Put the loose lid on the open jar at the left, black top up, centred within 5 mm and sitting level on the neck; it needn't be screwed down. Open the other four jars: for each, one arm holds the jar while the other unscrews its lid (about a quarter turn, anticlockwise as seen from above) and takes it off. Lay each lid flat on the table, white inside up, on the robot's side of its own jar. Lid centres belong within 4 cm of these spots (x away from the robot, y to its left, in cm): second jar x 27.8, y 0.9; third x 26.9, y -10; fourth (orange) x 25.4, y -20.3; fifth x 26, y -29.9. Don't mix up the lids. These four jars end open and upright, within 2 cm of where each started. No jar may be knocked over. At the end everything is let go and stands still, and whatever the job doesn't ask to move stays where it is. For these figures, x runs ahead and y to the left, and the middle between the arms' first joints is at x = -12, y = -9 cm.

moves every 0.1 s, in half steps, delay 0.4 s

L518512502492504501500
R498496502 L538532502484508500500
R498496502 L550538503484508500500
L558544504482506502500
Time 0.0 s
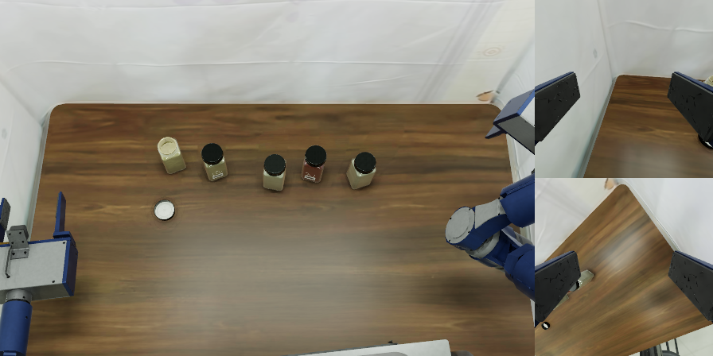C571 R600738346497597526578518440086e577726308 L400756330490534593599500511086e415745187

L554540504484506502500
L554540504484506500500e509514527
L560544504484508500500
L554540506486508501500
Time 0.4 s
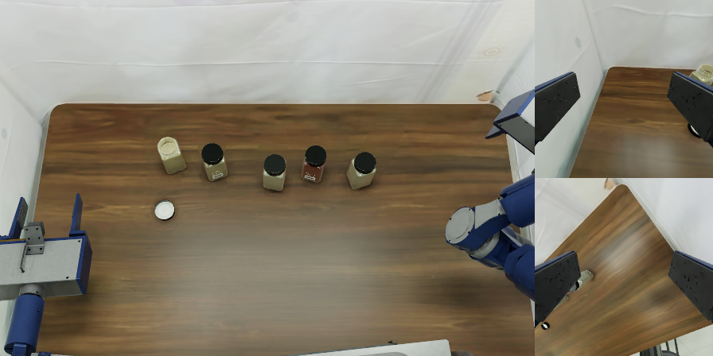C571 R600738346497597526578518440086e577726307 L408760331493543590600501507086e415747191

L554542504484506500500
L560544504484506502500
L554540504486506503500
L554540504482508502475
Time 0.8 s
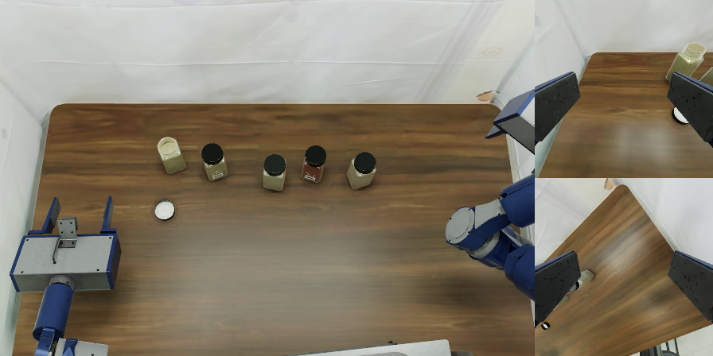C571 R600738346497597526578518440086e577726307 L420768332497552585600502502086e419750198

L558544504480510502475
L540530504486506501490
L532528501486506501500
L538534502480510502500
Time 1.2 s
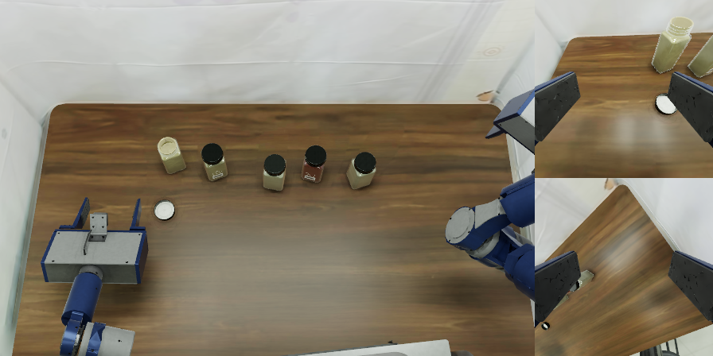C571 R600738346497597526578518440086e577726308 L431776334500561579600503498079e424753205

L538534502478510502500
L530528501478510502500
L516518498486506503500
L514514499488506501500
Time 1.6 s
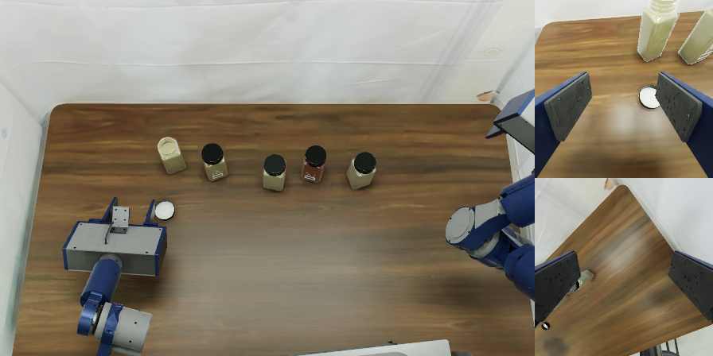C571 R600738346497597526578518440086e577726308 L439782335503570572600503493062e428755213

L516520498480508502500
L510514499486506503500
L508512499486506501500
L509516495480510502500
